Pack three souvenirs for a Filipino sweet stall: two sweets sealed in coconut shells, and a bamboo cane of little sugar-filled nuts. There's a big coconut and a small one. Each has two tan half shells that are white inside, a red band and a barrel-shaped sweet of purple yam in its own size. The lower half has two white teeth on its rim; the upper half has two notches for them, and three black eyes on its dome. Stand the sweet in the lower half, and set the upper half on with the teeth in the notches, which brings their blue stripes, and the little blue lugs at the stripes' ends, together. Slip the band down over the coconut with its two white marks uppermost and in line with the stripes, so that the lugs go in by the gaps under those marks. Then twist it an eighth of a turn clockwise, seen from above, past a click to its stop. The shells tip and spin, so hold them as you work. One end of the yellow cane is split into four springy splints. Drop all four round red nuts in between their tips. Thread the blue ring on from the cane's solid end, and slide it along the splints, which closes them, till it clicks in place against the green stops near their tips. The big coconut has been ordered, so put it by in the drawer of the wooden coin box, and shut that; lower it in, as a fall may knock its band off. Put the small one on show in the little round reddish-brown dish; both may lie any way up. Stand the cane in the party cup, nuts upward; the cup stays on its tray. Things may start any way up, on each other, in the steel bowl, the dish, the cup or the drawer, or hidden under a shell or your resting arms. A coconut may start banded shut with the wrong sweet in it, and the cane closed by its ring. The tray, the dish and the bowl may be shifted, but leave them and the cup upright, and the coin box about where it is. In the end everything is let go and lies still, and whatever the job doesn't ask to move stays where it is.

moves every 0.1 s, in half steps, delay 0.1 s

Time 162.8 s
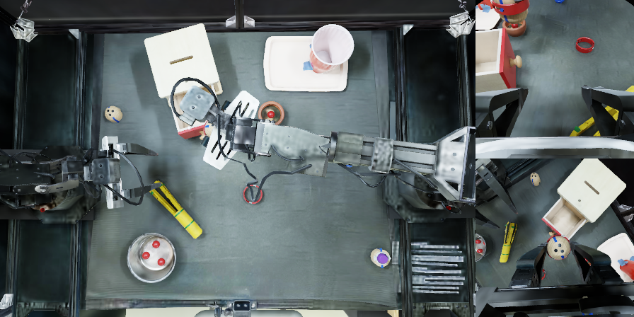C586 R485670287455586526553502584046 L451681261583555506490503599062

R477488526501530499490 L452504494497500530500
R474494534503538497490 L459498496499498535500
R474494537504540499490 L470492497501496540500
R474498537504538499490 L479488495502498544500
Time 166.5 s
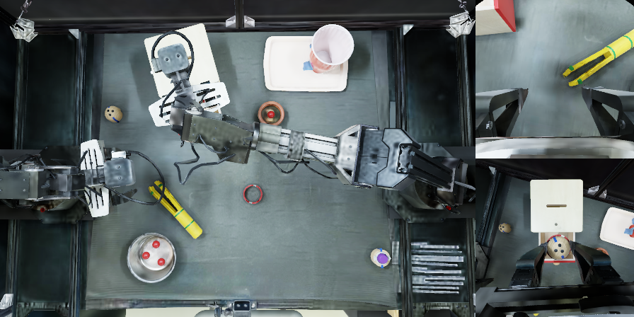C586 R474675304484586549596502528046 L439681258542590507483500599062

R500584500495506494490
R501584501495506494490
R500584500495506494490
R501576501495504494490
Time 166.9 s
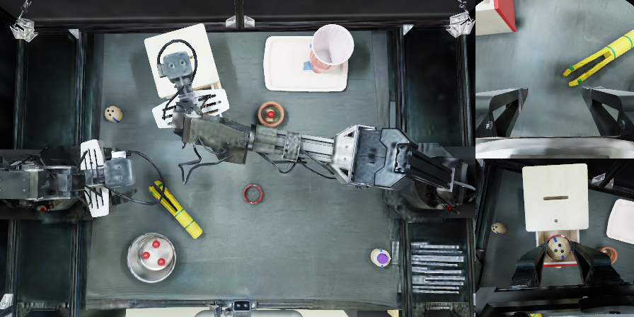C586 R473684303486587547597502525046 L439681258542590507483500599062

R503568503495504494490
R504562504497504494490
R504554504497502494490
R504548504
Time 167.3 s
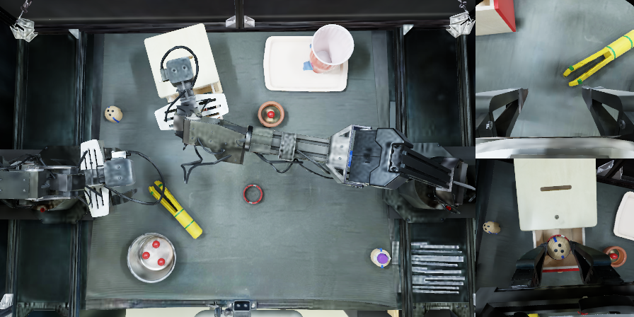C586 R473690303487588546597502524046 L439681258542590507483500599062

R504540504
R504540504
R505542506
R505546506
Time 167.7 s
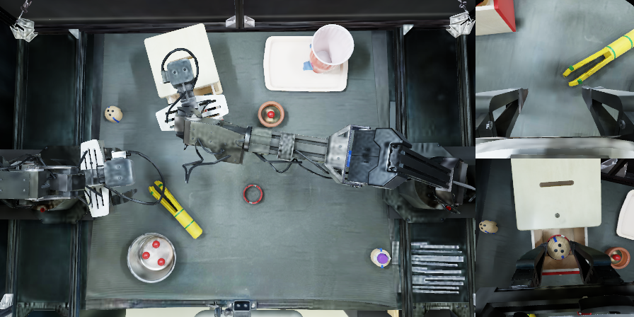C586 R473692303487588546597502525046 L439681258542590507483500599062

R505544506
R505538506
R505532506
R505530503
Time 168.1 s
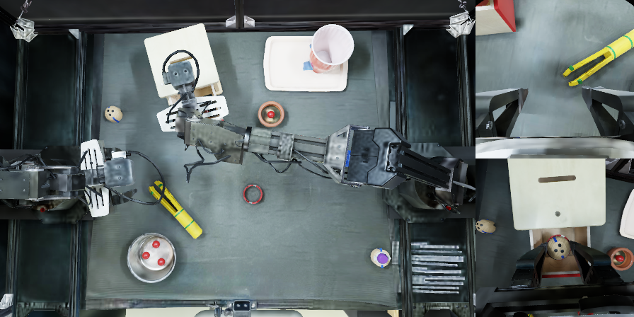C586 R473694303487588546597502525046 L439681258542590507483500599062

R507530505
R505528506
R504520504
R503514503
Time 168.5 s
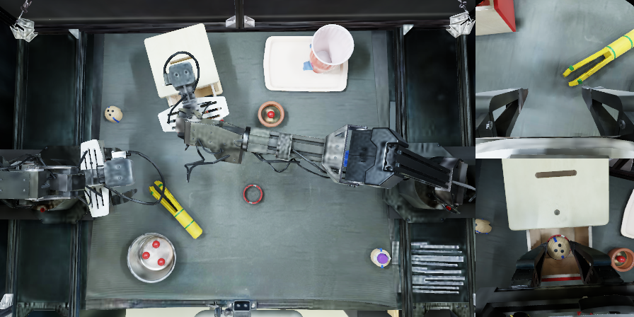C586 R474697303488588546597500524046 L439681258542590507483500599062

R501506501
hold
hold
hold
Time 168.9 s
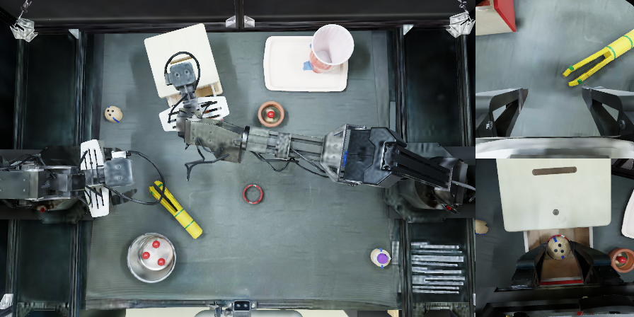C586 R474698304489588546597500524046 L439681258542590507483500599062

R500500500500500500514
R500500500500500500509
R499498499500500500507
hold
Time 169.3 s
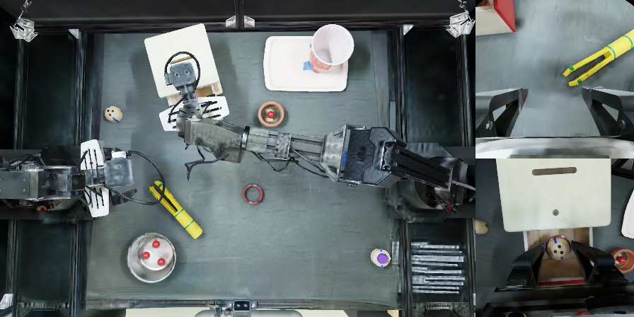C586 R474698304489588546597500524054 L439681258542590507483500599062

hold
hold
R499488499
R500480497
R499458496
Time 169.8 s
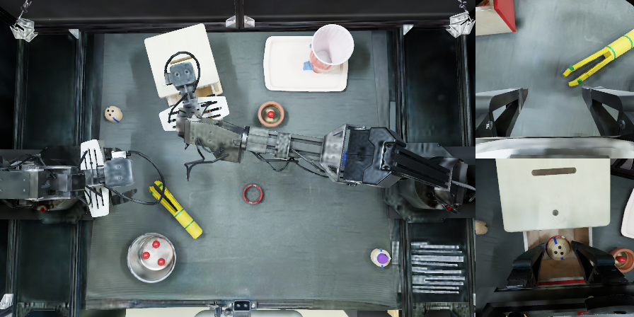C586 R474697304490588546597499523054 L439681258542590507483500599062

R499442496
R497426494
R498420491
R499400487509496508500
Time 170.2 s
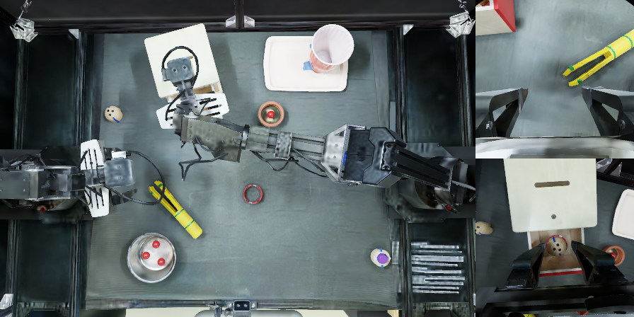C586 R475689304491589546597498522054 L439681258542590507483500599062

R501380486518496511500
R500366473528496513500
R504368462532496512500
R509396441535496512500
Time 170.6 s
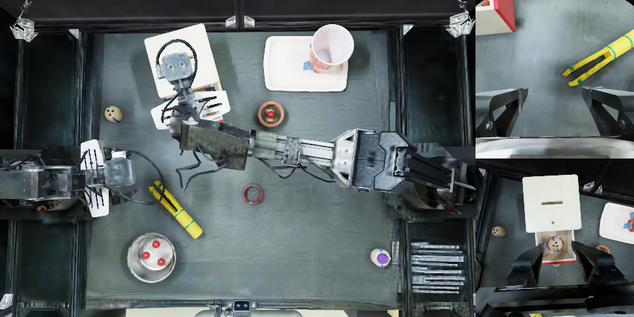C586 R475672302487581557597499523054 L439681258542590507483500599062

R518430425533494510500
R517458432528494507500
R518484433526494509500
R521510436525496507500
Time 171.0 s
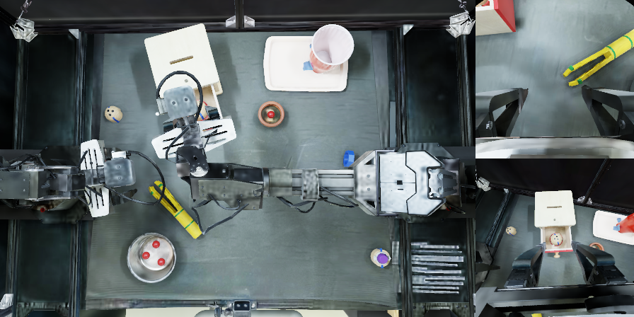C586 R477665290482569570597500524054 L439681258542590507483500599062

R517512447521494505500
R509530462514494504500
R507548475510496502500
R506558486507496502500
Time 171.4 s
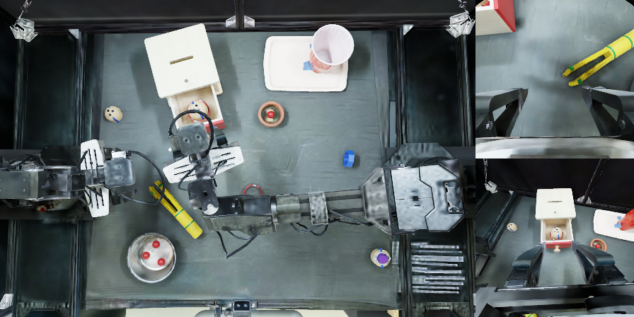C586 R479672283479561576597501526054 L439681258542590507483500599062

R506566489506496500500
R504578486504496499500
R502584487506498497500
R502564487504498496500
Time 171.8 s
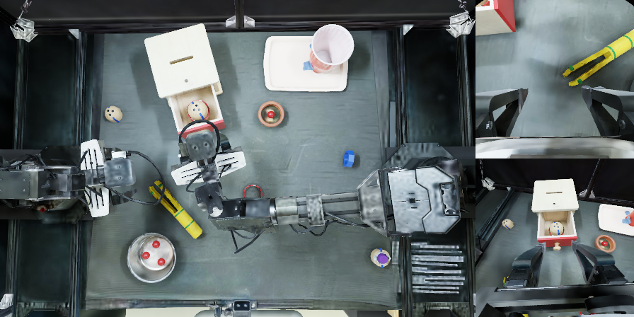C586 R480683282478559577597503526054 L439681258542590507483500599062

R502552490504498496500
R503546492
R505546490
R505542490
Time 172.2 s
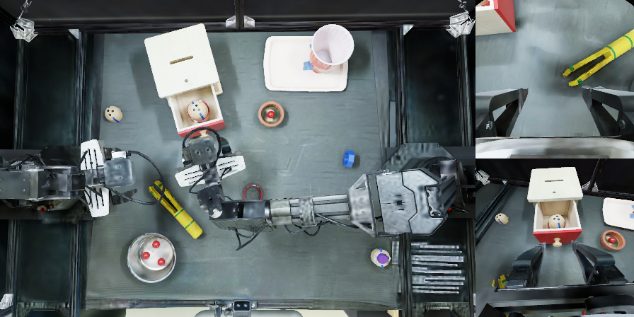C586 R480691282478558578597502526054 L439681258542590507483500599062

R503534492
R503530492503496497500
R505528493
R505524493
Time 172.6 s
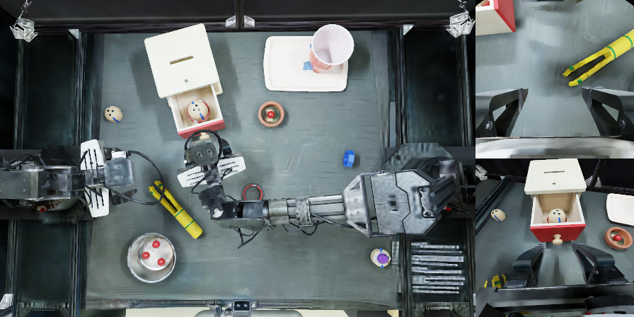C586 R480696282477558578596502527054 L439681258542590507483500599062

R503522492
R503524492
R506518492
R503512492
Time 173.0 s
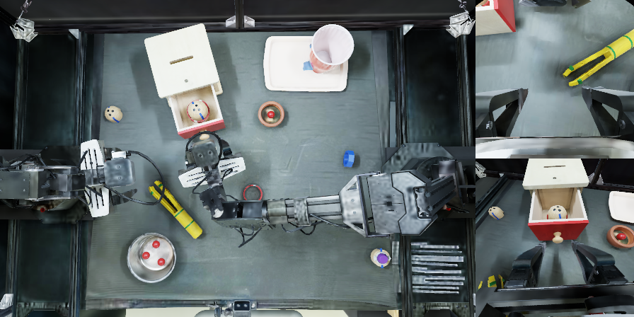C586 R480698282477558578596502527054 L439681258542590507483500599062

R503508492
R505508493
R505506493
R505506493
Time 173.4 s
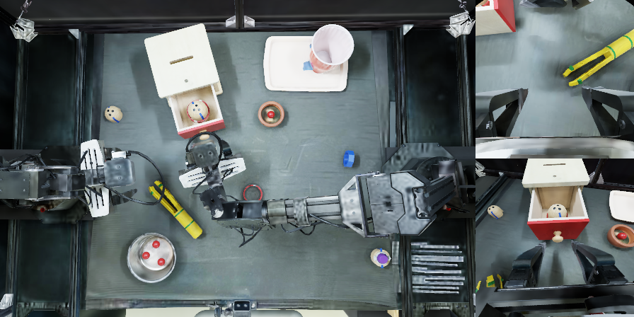C586 R480699281477558578596501527054 L439681258542590507483500599062

R503506495
R503504497
R501504499
hold
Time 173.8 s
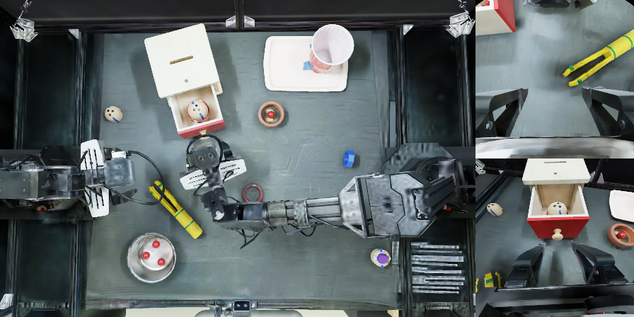C586 R480699281477558578596500528054 L439681258542590507483500599062

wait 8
R495500515
R490506533
R485510546501502501500
R484506560
R481500568
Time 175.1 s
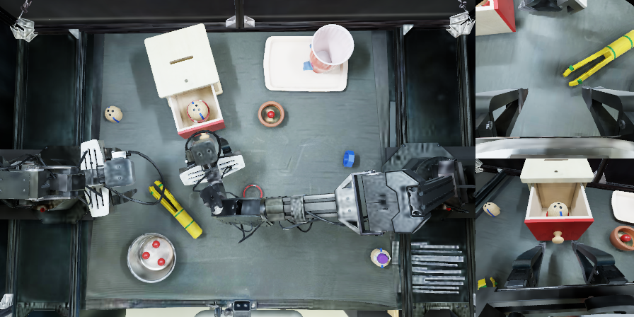C586 R479702286477557579596500528054 L439681258542590507483500599062

R476492569
R476492575
R476490581
R477490579
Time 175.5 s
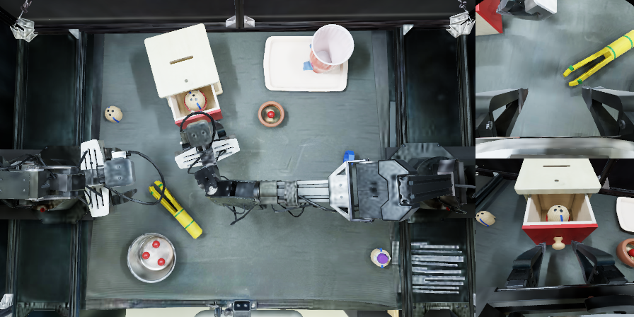C586 R476702296478557579596499528054 L439681258542590507483500599062

R479492570
R481488557
R486492547
R488490540
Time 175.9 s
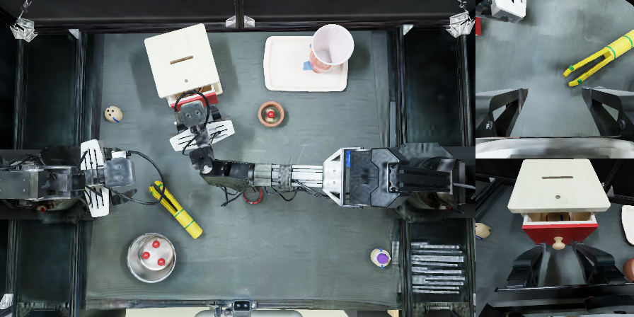C586 R473703305478557579596499528054 L439681258542590507483500599062

R487488536
R490488533
R491488526
R491488526
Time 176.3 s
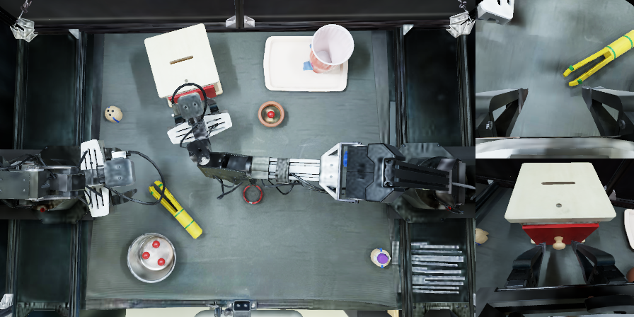C586 R472703309478557579596499528054 L439681258542590507483500599062

R491488529
R493490528
R491488526
R495490521
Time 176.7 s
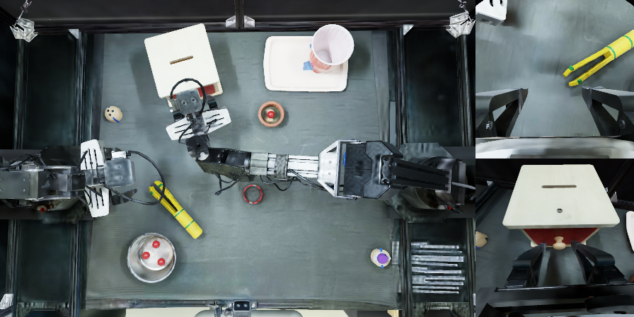C586 R471703311478557579596499528054 L439681258542590507483500599062

R495488518
R496488514
R496490514
R496490514
R496488514
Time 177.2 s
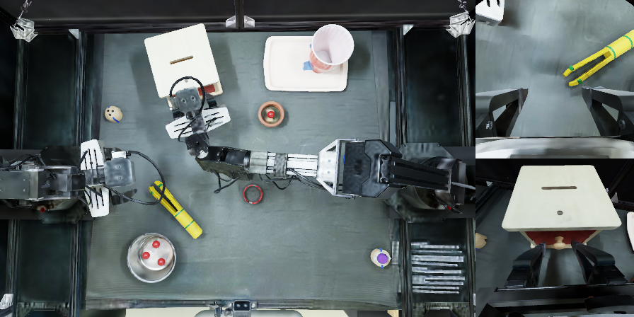C586 R471703312478557579596499528054 L439681258542590507483500599062

R497488511
R498490510
R501496510
R501494510
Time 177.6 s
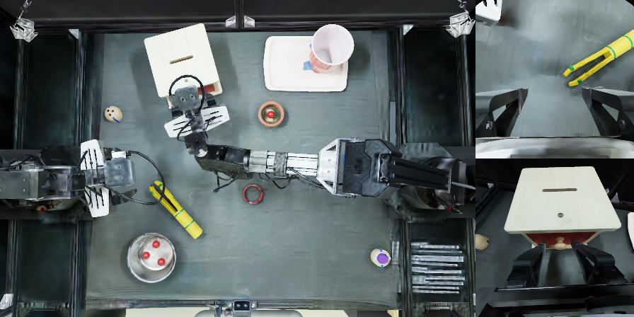C586 R470702312477558579596500528054 L439681258542590507483500599062

R500494508
R501498504
R503498506
R503498506
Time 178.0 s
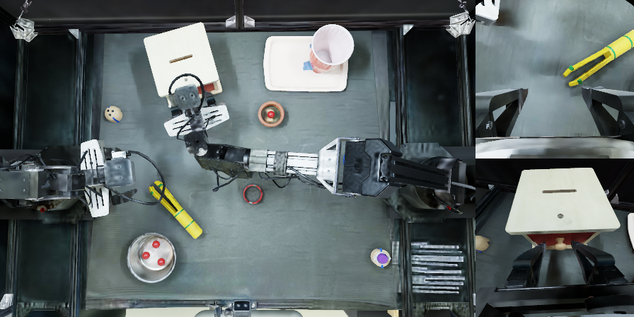C586 R470702313477557579596501528054 L439681258542590507483500599062

R503498503
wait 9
R509492474500500500486 L497502484494488500484
R517488444500498500486 L493508468490476501484
R515484430500498500492 L494510463490478501491
R512480411495490494500 L488512457490474504500
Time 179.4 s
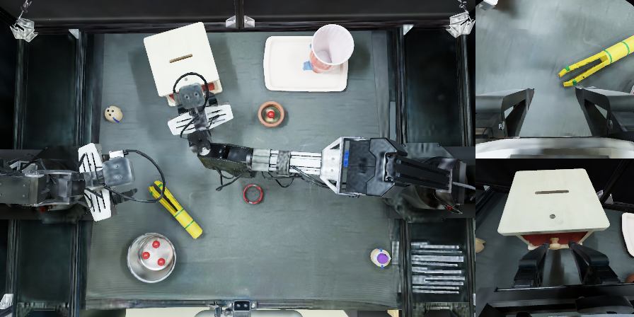C586 R474700312480557580597500525041 L439681254542590507472505596047

R512482396489482488500 L486518454488466505500
R518482400484474482500 L485520447487464504500
R522486411479468479500 L485518447487464504500
R525488416476464479500 L486518448487464504500
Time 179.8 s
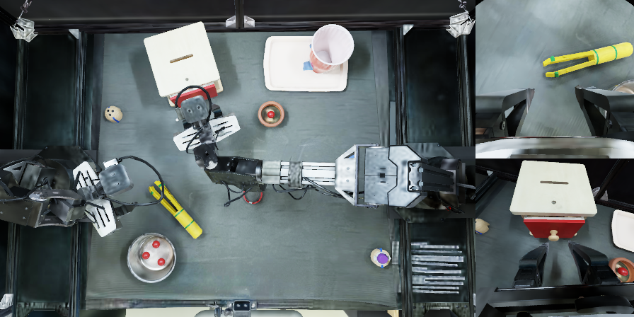C586 R479697301478565572593492536041 L437683246539592508449514585047

R525490416474464480500 L484518450487462504500
R527492419476464482500 L486516448486464502500
R530494420474462483500 L489512446486464502500
R532494418475460487500 L489510446487462501500
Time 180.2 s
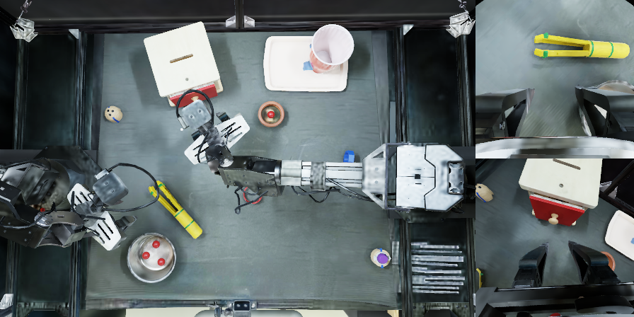C586 R484694292473578557581487556041 L435687237535593509428521567047

R531494421475460487500 L490510444487462501500
R532492418478460490500 L489510446486462502500
R534494418476460492500 L490510447484462501500
R533492417478458496500 L489510446484462501500
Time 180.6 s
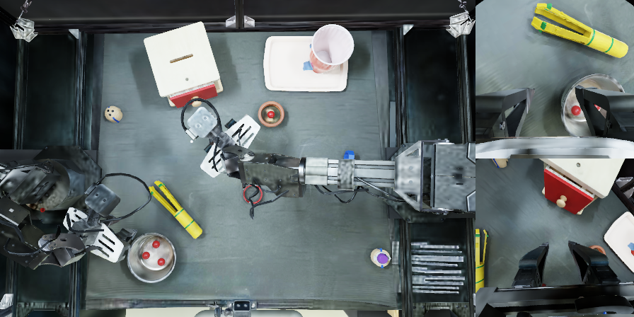C586 R491692283468586539565490576041 L433689227532594509413525543047

R534492418479458497500 L488510444484462501500
R536494417479456500500 L488510444484462501500
R536496414480456502500 L488512444483462502500
R539496414481458506500 L488512441483462502500
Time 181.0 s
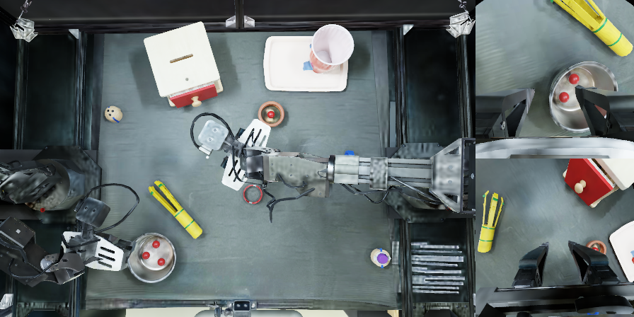C586 R497689273461590520542498591041 L432691218530595507405528516047

R540496413483458508500 L488512444484460503500
R542494412485458511500 L486510443484462503500
R540492413487458512500 L488510444483460502500
R542492412489458515500 L491504463489476499500
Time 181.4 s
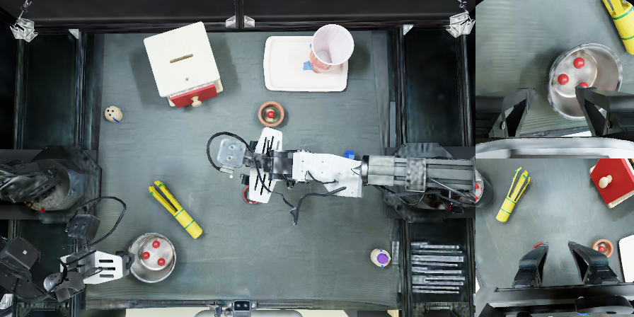C586 R505685263452588503516505598041 L430694208527596505405527487046

R543494408489458518500 L492502483496492501500
R543496408492460518500 L496498496
R543496408495462521500 L499496499
R528502427495474512500 L499496499
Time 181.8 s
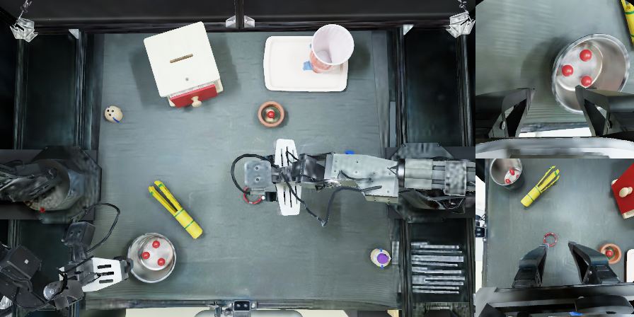C586 R512682253442581489491507599041 L429694206526596504405527484046

R527504431495478510500 L499496499
R528506432498476510500
R528506432499476511500
R519510446497484505500
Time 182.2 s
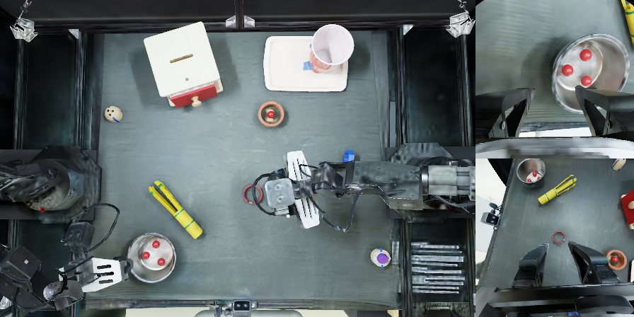C586 R516679246437575482477504597041 L429694206526596504405526483046

R518514451497486503500
R517514453497486503500
R518516451497486503500
R517514456499488501500
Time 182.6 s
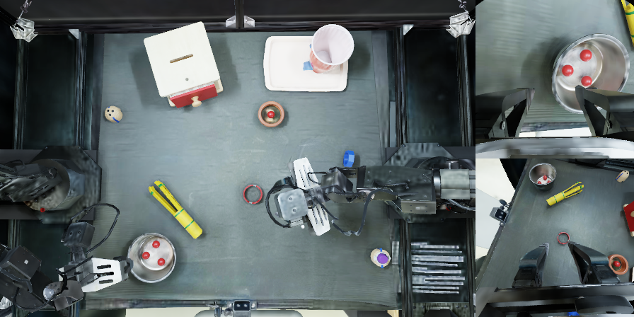C586 R519678243434572479471502596041 L429694206526596504405526483046

R514514458499488501500
R512516460499488501500
R514516458497490500500
R515516460497490500500
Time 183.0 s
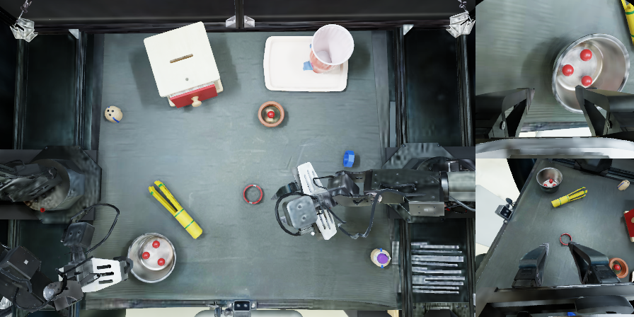C586 R520677240432570477466499594041 L429694206526596504405526483046

R511518464497492497500
R507520469497494494500
R504522472496496493500
R506520473495496494500
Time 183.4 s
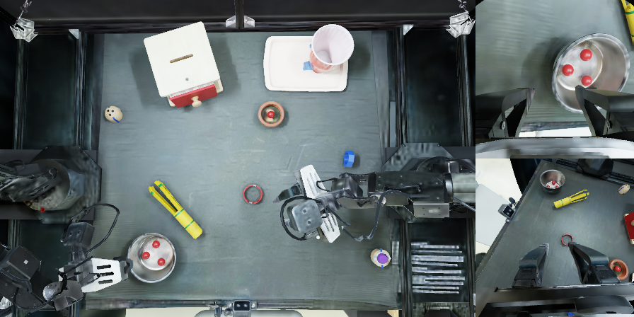C586 R521677239432569476464497593041 L429694206526596504405526483046

R506520473495496494500
R504522472496496493500
R503518479497496494500
R502512487
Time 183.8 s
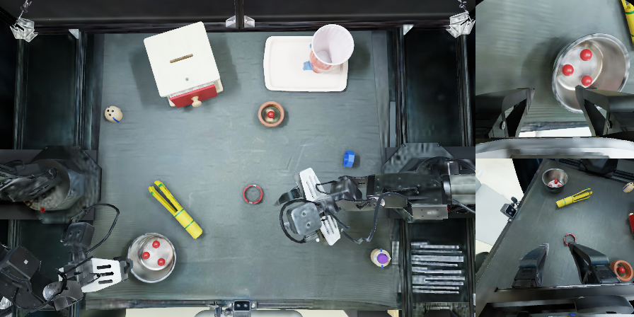C586 R521679236433570474463500593041 L429694206526596504405526483046

R500506494
R501504499
hold
hold
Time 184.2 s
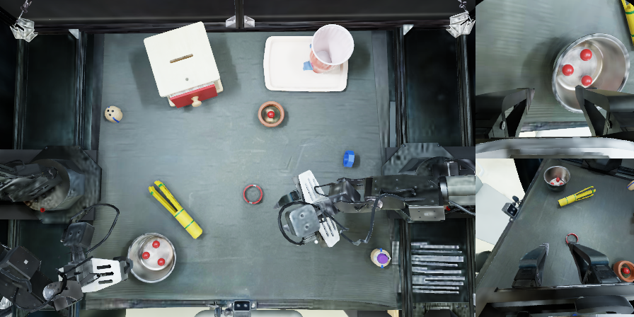C586 R522679236434570473463501593041 L429694206526596504405526483046

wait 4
L507516502
L508528503
L508536506501498499500
L505536512
L503534516
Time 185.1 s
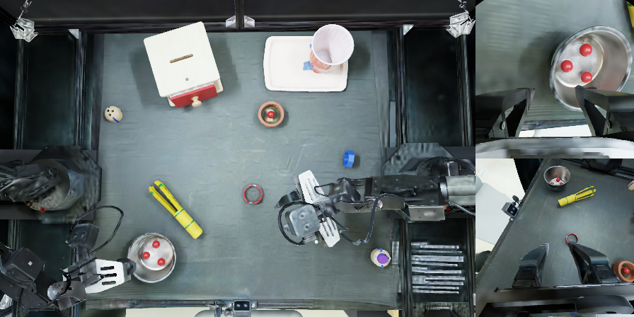C586 R522679236434570473463501593041 L431697204528596502405528484046

L502532517
L501528516
L502528517
L501530516
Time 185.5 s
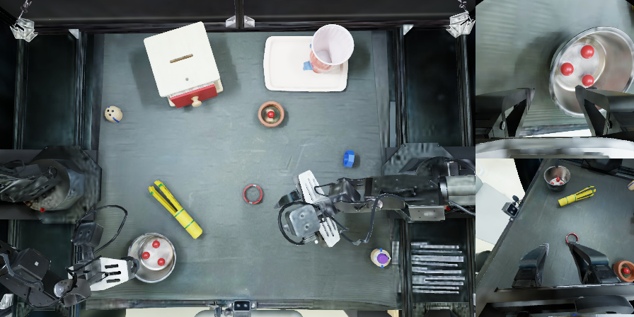C586 R522679236434570473463501593041 L432700204528596502405528484046

L501528516
L498522515
L498516515
L496514517
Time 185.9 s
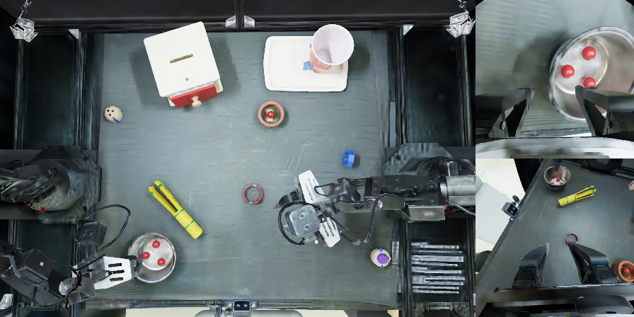C586 R522679236434570473463501593041 L432702204528596502405528484046

L495514515
L495514515
L495512515
L497510511
L500506508
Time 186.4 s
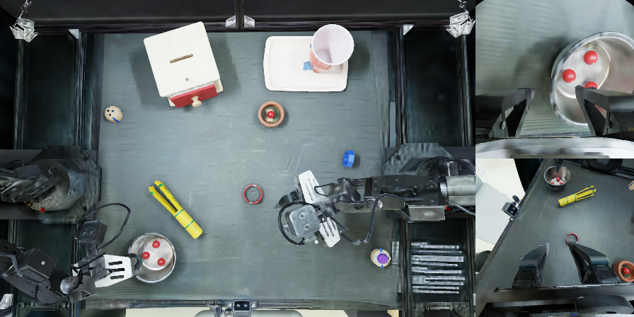C586 R522679236434570473463501593041 L432703206527596503405528484046

L498502504
hold
hold
hold
L500500500500500500460
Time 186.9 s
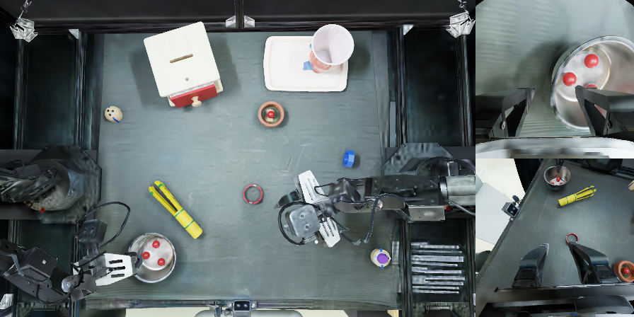C586 R522679236434570473463501593041 L432703206527596504405527483046

L500500500500500500460
L500500500500500500468
L499500499500502500488
hold
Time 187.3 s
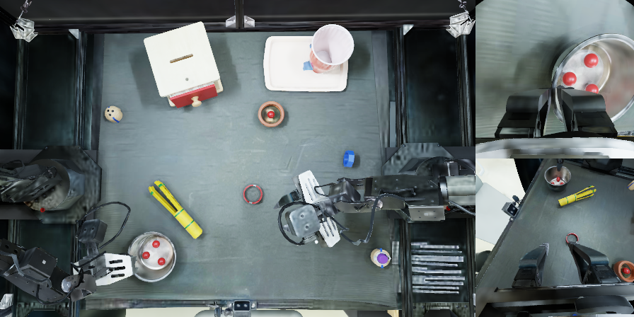C586 R522679236434570473463501593041 L432703206527596504405528483003

hold
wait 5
L501480499
L506462497
L532462485
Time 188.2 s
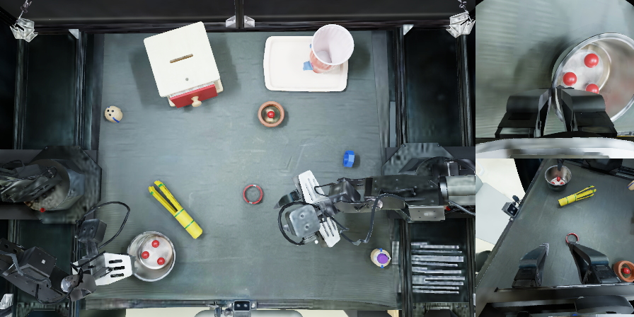C586 R522679236434570473463501593041 L431702207526596505405526484003

L560468468
L574480463
L579484462
L580488466
